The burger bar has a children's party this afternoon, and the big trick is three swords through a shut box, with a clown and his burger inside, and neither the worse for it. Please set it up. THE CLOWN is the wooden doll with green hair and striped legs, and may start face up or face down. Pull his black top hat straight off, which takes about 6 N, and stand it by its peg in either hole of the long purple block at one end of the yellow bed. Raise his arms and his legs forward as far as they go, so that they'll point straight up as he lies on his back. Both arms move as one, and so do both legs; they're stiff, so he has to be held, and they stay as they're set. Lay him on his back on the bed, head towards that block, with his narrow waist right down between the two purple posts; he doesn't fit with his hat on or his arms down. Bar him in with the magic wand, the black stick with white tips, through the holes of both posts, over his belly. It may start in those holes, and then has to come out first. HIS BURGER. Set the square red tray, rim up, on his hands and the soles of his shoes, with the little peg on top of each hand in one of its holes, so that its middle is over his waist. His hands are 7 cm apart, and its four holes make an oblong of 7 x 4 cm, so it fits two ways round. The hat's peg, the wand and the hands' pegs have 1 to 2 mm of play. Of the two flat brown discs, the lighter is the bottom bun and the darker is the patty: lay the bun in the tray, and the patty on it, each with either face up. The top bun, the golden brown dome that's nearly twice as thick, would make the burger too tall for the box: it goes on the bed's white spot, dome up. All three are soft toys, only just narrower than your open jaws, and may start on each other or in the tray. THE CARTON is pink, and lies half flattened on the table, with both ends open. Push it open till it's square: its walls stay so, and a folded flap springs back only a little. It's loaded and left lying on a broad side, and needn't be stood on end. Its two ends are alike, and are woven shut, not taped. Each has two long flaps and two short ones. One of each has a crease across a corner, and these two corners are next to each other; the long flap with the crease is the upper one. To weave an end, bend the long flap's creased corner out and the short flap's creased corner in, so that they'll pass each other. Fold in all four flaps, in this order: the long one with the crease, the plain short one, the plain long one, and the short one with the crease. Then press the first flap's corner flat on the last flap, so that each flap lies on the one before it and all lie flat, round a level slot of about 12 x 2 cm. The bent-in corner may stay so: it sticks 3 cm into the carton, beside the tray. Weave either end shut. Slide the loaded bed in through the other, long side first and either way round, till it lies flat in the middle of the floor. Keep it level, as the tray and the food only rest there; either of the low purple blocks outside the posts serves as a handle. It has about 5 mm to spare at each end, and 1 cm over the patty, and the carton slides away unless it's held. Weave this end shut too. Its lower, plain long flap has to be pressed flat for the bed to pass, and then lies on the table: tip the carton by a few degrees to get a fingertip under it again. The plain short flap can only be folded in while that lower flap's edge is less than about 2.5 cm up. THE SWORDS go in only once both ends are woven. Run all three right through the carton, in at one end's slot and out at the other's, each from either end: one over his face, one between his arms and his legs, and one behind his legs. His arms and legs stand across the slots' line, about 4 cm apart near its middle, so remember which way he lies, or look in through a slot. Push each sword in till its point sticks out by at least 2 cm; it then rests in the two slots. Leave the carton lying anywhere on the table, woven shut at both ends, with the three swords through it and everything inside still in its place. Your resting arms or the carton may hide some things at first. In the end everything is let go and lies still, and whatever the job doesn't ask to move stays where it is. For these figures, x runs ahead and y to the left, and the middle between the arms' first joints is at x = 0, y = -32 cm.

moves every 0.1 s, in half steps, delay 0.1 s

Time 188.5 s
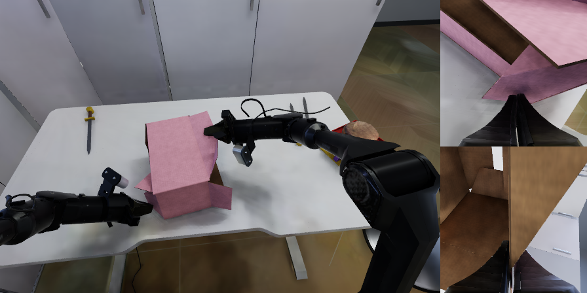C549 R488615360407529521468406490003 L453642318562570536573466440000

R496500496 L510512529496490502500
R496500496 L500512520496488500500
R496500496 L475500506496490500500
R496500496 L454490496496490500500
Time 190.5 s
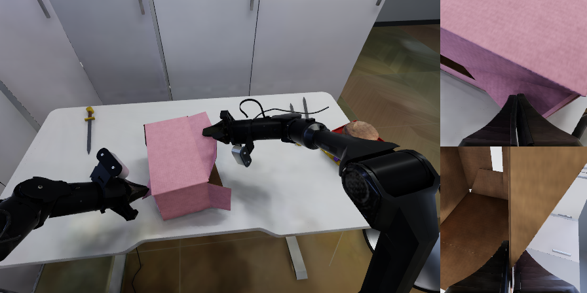C549 R487615359406529520468406490003 L454625320550570550571501429000

L520540500498492500500
L526530500496494500500
L520524500494496499500
L512522497492496499500
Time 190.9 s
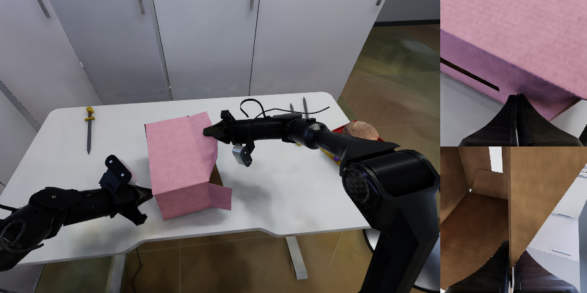C549 R488615359406529520468406490003 L456628321548569554572505431000

R496500498 L508520495492496497500
R496500498 L506520495492498497500
R496500498 L507520493492498497500
R496500498 L507520493492498497500
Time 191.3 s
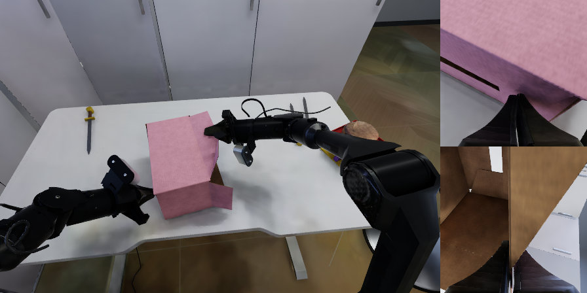C549 R489615360407529520468406490003 L457629321547569554573505431000

R496500498 L491518489492498497500
R496500498 L475512486494500498500
R496500498 L477506488
L482502494
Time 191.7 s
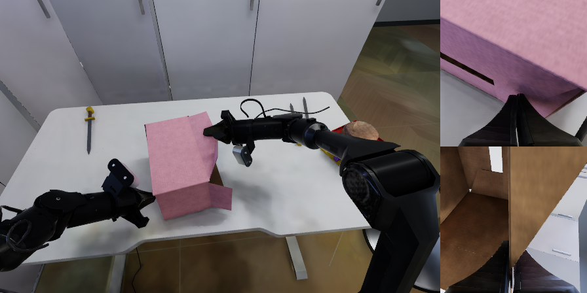C549 R488615359406529520469406490003 L456631319549571551572500431000

R505500506 L486498503
R507500507 L486496505
R507500507 L486496505
R506500504 L486496505
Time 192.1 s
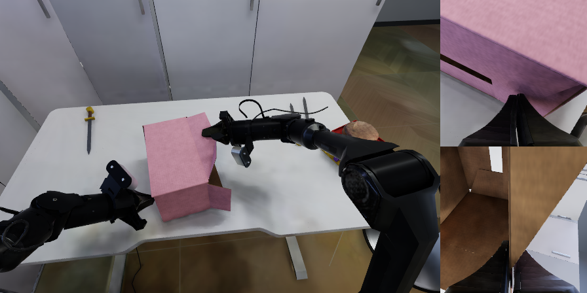C549 R487615358406529519469406490003 L456632318550571550572499430000

R504500504 L490498505
R504502504 L492498503
R504500504 L496498502
R504500502 L496498502
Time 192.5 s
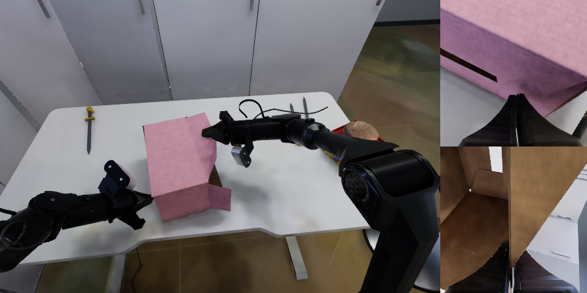C549 R487615358406529519469406490003 L455632319549571551572500431000

R504502502
R504500502
R502500502
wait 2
R502492502 L478488496
R502484502 L457474490502500500500
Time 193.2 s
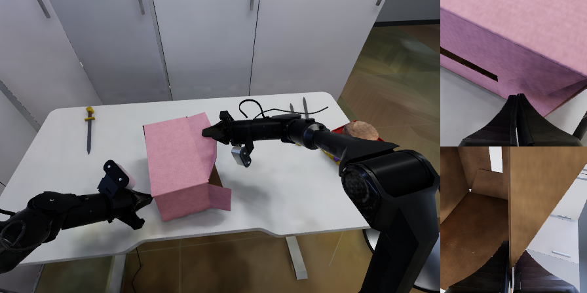C549 R487615359406529519469406490003 L453631319548570552573501432000

R502476502 L462436501511500493500
R500468500 L479400514521502488500
R498470498 L494364522531502485500
R494472498 L500344520535502485500
